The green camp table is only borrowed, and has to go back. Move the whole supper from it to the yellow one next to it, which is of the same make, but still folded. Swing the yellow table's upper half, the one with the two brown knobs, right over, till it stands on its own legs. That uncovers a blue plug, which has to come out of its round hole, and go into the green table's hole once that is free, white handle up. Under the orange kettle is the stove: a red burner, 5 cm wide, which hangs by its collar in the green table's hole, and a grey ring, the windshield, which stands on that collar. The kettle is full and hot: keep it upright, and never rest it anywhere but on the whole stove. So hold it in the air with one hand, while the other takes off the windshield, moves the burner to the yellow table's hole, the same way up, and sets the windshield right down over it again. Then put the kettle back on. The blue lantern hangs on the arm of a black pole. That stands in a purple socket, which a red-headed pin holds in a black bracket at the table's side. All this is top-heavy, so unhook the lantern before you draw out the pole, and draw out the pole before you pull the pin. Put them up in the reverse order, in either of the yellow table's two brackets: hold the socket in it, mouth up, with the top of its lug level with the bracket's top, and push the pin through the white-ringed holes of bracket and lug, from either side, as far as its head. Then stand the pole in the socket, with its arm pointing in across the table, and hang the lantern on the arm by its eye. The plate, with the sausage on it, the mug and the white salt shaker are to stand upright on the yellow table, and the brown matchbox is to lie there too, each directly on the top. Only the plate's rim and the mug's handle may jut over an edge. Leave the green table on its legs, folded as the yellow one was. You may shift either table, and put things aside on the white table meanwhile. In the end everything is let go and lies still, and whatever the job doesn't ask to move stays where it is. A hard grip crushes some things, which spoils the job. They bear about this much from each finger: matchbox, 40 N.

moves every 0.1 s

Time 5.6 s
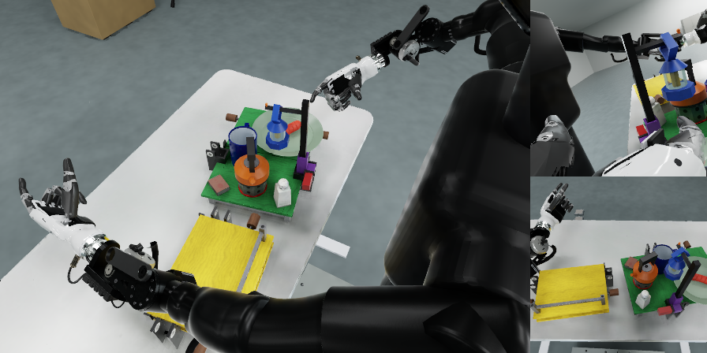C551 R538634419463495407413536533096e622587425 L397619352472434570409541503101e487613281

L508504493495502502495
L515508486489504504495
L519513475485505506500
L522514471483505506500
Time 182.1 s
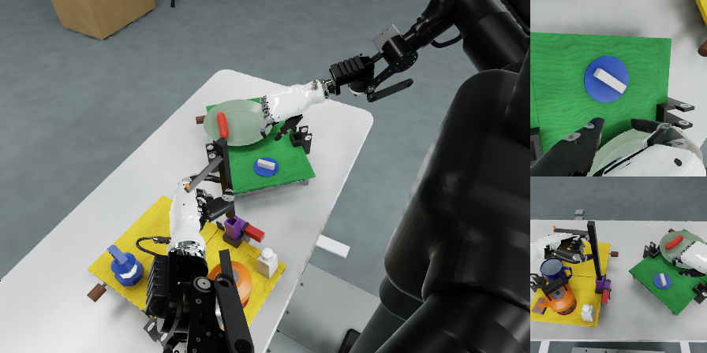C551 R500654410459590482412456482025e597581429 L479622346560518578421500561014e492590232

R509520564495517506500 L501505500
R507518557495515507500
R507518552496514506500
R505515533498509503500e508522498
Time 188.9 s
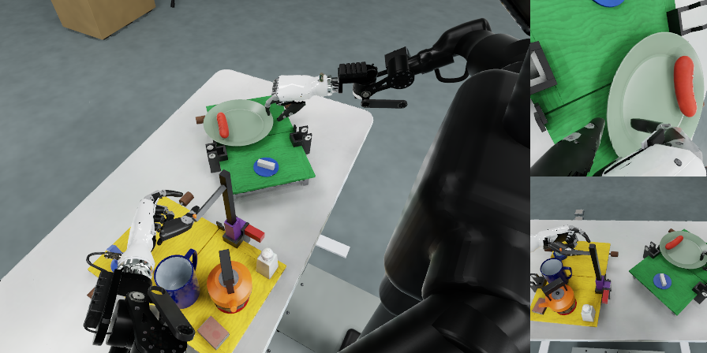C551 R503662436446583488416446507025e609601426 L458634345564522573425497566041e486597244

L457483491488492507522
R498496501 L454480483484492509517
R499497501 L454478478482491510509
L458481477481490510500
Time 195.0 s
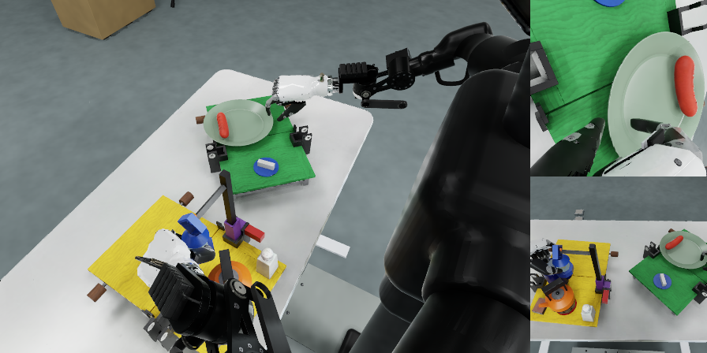C551 R503661437445583488416446507024e610603425 L466637324529570565408502540034e498578226

L503498507
L504498508
L503498505
L503498505
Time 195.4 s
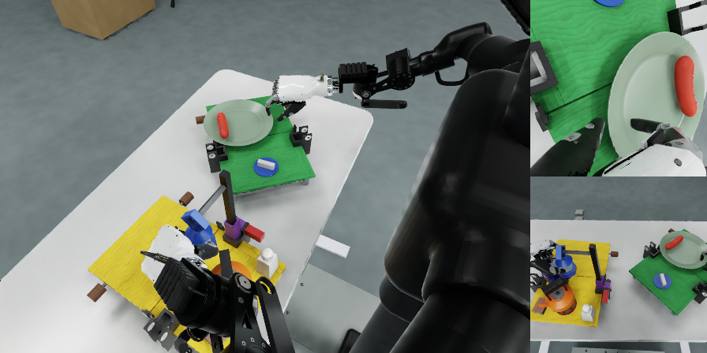C551 R503661437445583488416446507024e610603425 L468637326529570565408502540034e497578227

L503498506
L504498508
L503498506
L503497506
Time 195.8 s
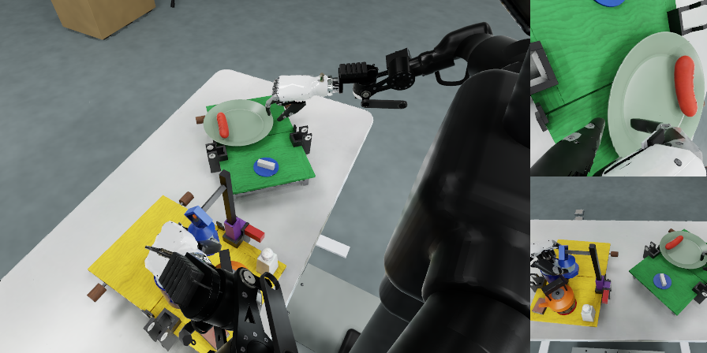C551 R503661437445583488416446507024e610603425 L469637328529570565408502540034e496579228

Re502505498 L503498506
Re502505498 L504498508
R501503498 L503498506e497495504
R499499500 L503498506e497494504
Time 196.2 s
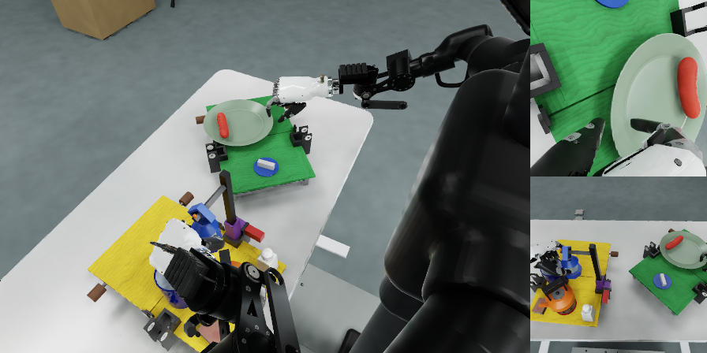C551 R503662436446583488416446507024e611604425 L470637329530570565408502540034e495579229

R498497502 L503495507
R499498502 L504497507
L504499505
L503501504
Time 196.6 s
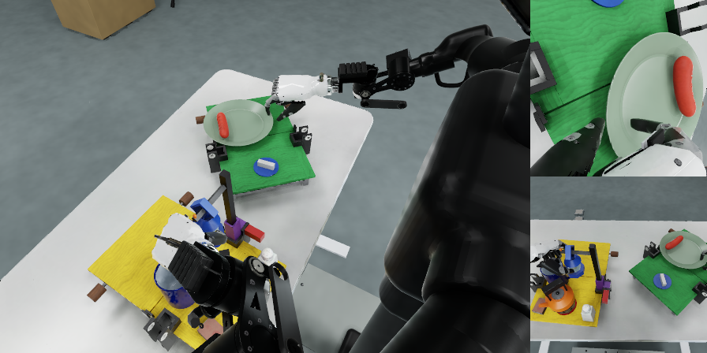C551 R502661436445583488416446507024e610604425 L471637331529570565408501540034e494579230

L502504504
L503505504
L502506502
L501506501
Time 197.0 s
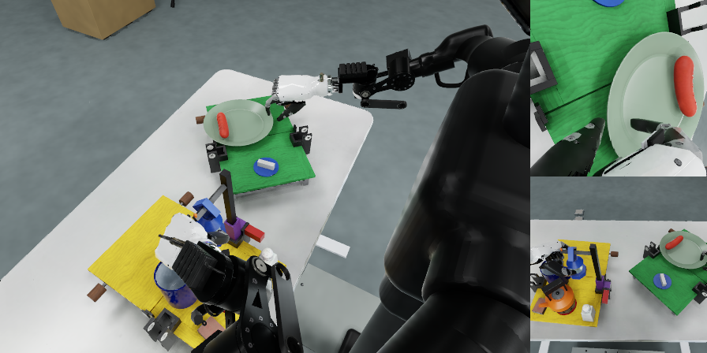C551 R502661437445583488416446507024e610604425 L471639332529570565408501540034e493580231

L501505501e498495503
L501502501e498494503
hold
hold
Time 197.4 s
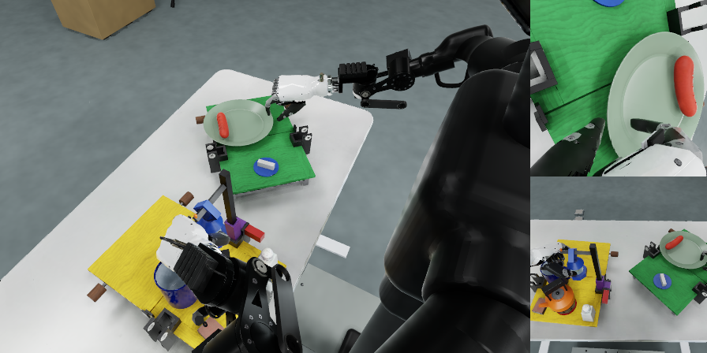C551 R502661437445583488416446507024e611604425 L472639332529570565408501540034e492579232

hold
hold
L500500500500500500525
L500500500500500500525
L500500500500500500520
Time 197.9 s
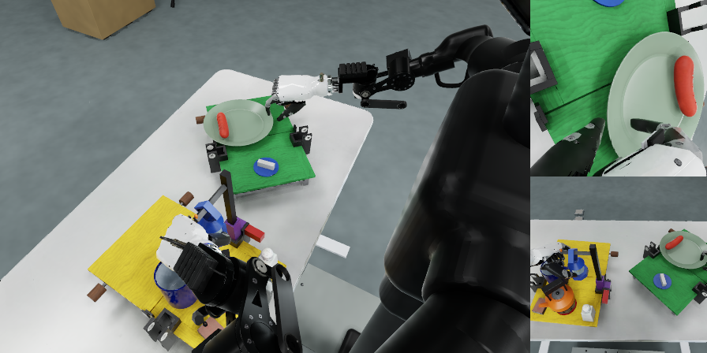C551 R502661437445583488416446507024e610604425 L472639332529570565408501540046e493579232

L500500500500500500505
hold
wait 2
R499506499500502503500 L497495495
R497511498501503507500 L494489491
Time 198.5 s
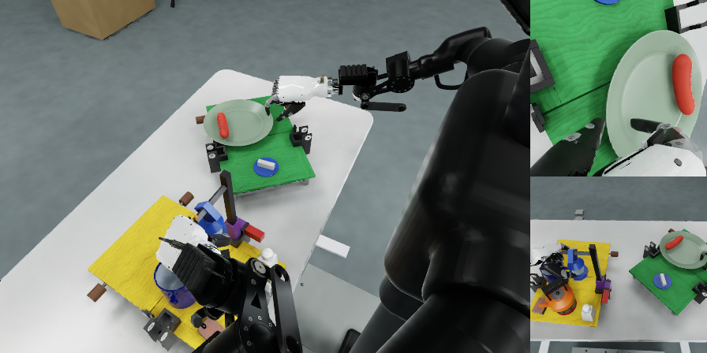C551 R502662437442581490418443508024e610606424 L471638331530570565409502541047e493578231

R498515496500503506500 L488484488
R498516496499502504500 L485482486
R497511498 L477480484
R496508499500500502500 L471480483
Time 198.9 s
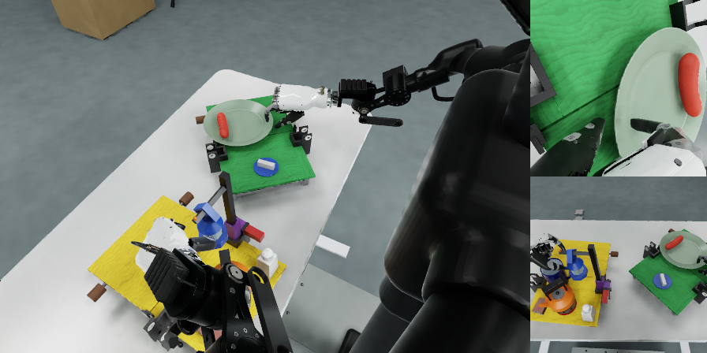C551 R501667436438578491422438510024e609612422 L465632326531570564409502541047e497574227

R494503499e498514493 L459487479
R493502499500500502500e498514492 L451495476
R496506497 L446499473
R496503498 L448502473
